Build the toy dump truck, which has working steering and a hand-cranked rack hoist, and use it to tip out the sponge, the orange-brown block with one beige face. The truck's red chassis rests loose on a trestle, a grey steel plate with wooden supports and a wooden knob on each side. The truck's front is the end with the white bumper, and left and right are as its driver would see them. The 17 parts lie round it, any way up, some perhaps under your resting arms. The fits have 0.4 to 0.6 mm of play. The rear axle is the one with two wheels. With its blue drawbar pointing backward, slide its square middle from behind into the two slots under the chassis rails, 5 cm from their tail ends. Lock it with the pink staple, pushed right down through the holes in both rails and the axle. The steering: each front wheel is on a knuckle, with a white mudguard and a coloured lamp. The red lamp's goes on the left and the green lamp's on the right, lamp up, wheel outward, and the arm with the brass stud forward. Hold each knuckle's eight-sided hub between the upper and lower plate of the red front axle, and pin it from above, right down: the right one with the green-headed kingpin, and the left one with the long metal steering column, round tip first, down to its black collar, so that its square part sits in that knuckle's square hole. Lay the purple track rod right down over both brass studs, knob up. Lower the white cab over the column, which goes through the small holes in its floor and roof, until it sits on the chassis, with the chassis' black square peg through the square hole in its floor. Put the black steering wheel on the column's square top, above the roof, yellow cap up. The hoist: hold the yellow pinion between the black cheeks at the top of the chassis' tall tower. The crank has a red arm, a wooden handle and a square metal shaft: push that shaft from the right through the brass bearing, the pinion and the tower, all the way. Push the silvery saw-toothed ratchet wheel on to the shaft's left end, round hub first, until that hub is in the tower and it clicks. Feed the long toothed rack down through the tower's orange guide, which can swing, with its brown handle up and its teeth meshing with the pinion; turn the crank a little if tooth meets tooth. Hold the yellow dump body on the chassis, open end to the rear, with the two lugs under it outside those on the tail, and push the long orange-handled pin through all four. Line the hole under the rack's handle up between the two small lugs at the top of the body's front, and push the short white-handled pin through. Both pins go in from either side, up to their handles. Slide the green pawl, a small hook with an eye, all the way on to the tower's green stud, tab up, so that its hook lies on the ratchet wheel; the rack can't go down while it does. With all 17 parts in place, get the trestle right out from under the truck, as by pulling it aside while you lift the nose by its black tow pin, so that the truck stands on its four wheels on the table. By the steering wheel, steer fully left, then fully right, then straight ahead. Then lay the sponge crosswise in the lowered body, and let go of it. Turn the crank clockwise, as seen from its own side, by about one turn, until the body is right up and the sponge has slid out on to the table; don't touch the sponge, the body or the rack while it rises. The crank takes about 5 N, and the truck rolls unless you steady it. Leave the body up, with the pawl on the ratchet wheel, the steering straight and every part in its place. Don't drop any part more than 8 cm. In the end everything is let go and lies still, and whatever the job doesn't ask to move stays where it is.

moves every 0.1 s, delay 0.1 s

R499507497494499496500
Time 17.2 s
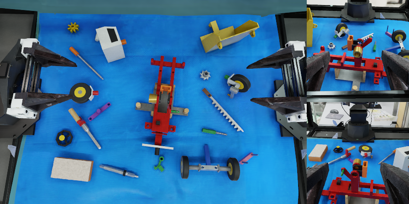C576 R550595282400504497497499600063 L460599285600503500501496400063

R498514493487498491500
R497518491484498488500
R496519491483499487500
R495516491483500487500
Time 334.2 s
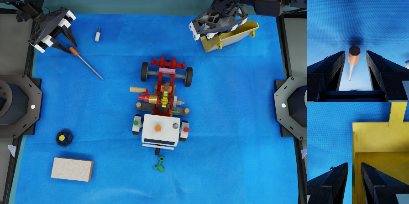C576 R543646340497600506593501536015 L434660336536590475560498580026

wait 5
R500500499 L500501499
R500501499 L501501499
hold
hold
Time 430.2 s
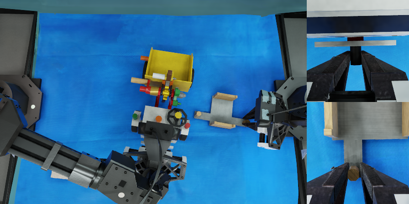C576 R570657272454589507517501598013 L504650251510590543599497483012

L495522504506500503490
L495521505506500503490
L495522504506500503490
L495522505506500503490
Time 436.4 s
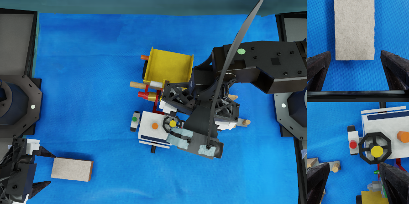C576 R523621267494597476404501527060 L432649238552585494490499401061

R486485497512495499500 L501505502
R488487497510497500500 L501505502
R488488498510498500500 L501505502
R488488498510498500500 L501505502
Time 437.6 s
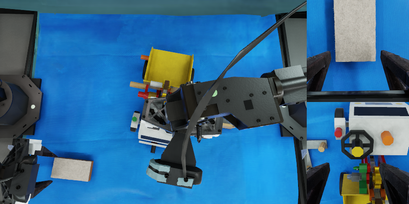C576 R517620267502600501402502518060 L432651238551586495489501401061

R500493498
R499494498
R500494498
R500495499
R500495499
R500495499
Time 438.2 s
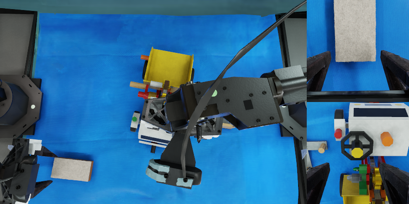C576 R517620266502600501402502518060 L432651238551586495489501401061

R500496500
R500497500
hold
hold
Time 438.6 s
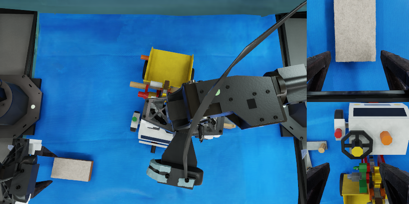C576 R517619266501600500402501519060 L432651238551586495489501401061

hold
R498508500500500500467 L504507500
R497516499500501499467 L507514501
R497521499501501499480 L510516501
R498520500 L507512500
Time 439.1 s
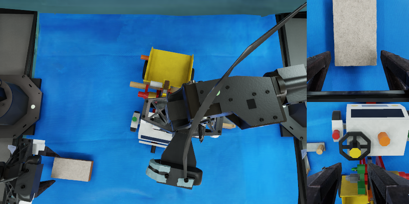C576 R516620266499600500402499519030 L433653238551586495489501401061

R499520500 L506510500
R501520500501500497500 L505509500
R501519500 L505509501
R501518501 L505508501
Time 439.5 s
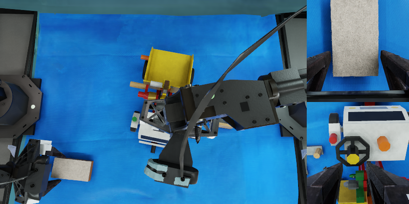C576 R515624266499600500402499520028 L435657238551586495489501401061

R501518500 L504506500
R501518500 L504507500
R501518500 L504507500
R501515500 L503505501
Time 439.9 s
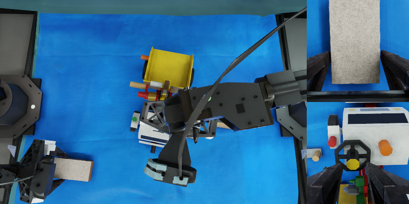C576 R515627266499600500402499520028 L437660238551586495489501401061

R502513500 L501502501
R502510500
R502510500
R502510500
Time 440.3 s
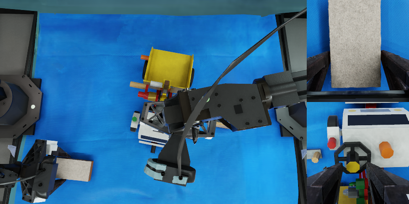C576 R515628266499600500402499520028 L437660238551586495489501401061

R501509500
R501508500
R501504500
hold
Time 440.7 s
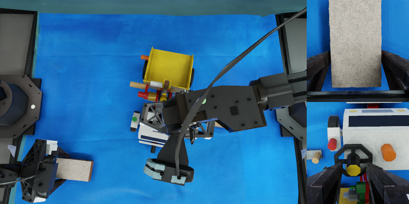C576 R516630266501600501402501520028 L437660238551586495489501401061

hold
hold
R500501501500500500471 L500500500500500501460
R500501501500500500471 L500500499500500501460
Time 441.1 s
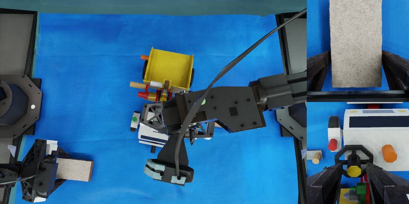C576 R516630266501600501402501520022 L437660238551586495489501401055

R500500501500500500485 L500500500500500500460
R500500501500500500485 L500499498500500500460
R500500500500500500485 L500499499500500500460
hold
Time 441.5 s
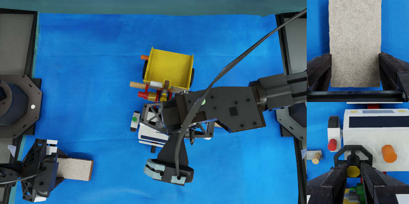C576 R516630266501600501402501520015 L437661239550586496490501401048

L500499498
L501499498
L501499498
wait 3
R500501500
R500502501
R501502500500493500490
R501501499500486500490
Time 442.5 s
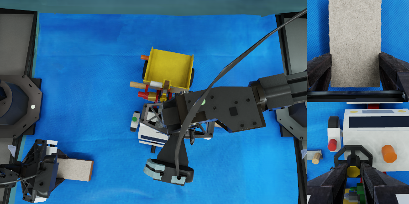C576 R516630266501600501402501519015 L437660238551586495490500400048

R501501499500482500490
R501501499500481500490
R501501500501481500490
R501501499501481500490
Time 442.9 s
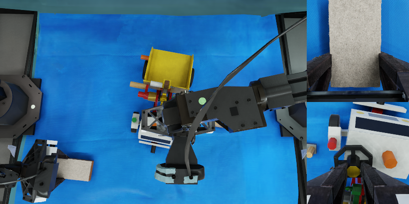C576 R516630267501600501400501498015 L437660238551586495490501400048

R501501500501481500490
R501501499500480500490
R501501499500480500490
R501501499500480499490
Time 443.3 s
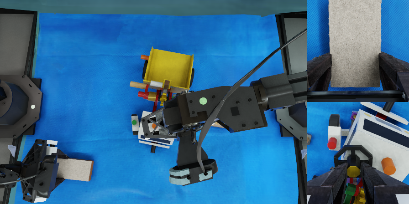C576 R516630267501600501403501475015 L437660238551586495490501400048

R501501499500488500490
R501501499500495500490
R501502499
hold
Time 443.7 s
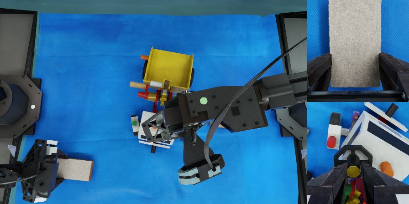C576 R516630267500600501407501463015 L437660238551586495490501400048

R501501499
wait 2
R501501499
hold
R501501499
hold
R501502499
hold
R501502499
R501501500500506500490
R500501500500514500490
R500500500500519500490
R500500499499520500490
R499501499499520500490
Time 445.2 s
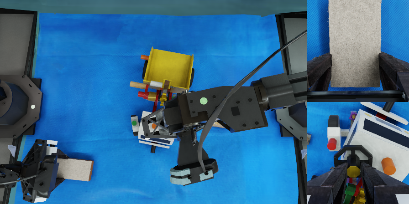C576 R516630267500600501402500480015 L437660238551586495490501400048

R499501499500520500490
R499501499500520500490
R499501499499520500490
R498501499499520500490
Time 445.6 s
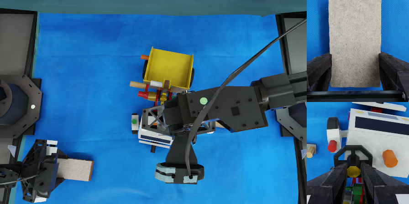C576 R516630267500600501400500506015 L437660238551586495490501400048

R498500499499521500490
R499501500499521500490
R499501500499521500490
R498501500500521500490
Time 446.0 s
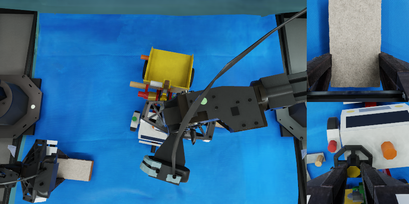C576 R515630266500600501405500532015 L437660238551586495490501400048

R498501500499520500490
R498501500499520499490
R498501501499521499490
R498501501499521500490
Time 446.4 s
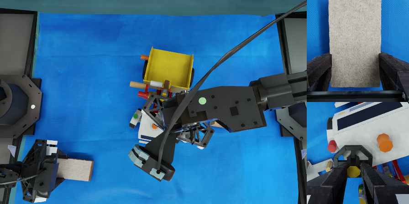C576 R515630266500600501416500555015 L437660238551586495490501400048

R499501500499521500490
R498501500499514500490
R499502500500507500490
R499501500500503500490
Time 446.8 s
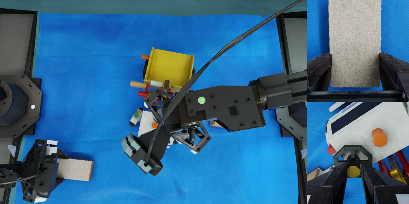C576 R514630266500600501428500570015 L437660238551586495490501400048

hold
R499502501
hold
R500501500500493500490
R500501500500485500490
R501501500500480499490
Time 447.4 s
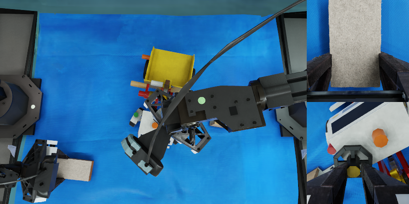C576 R514630266500600501425500567015 L437660238551586495490501400048

R501501500500479499490
R501501500500479500490
R500501501500480500490
R501500500500479500490
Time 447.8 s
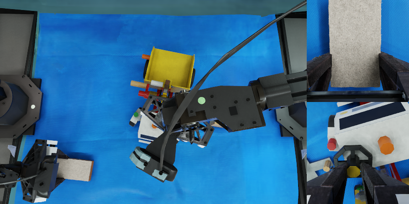C576 R515630266501600501411500545015 L437660238551586495490501400048

R501499500500479500490
R501500500500479500490
R501499501500479500490
R500500501500486500490
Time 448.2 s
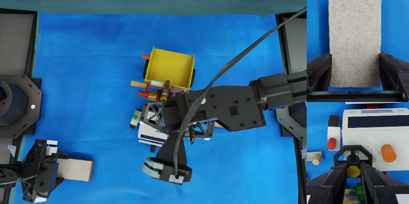C576 R515630266500600501402500519015 L437660238551586495490501400048

R500499501500494500490
hold
hold
hold
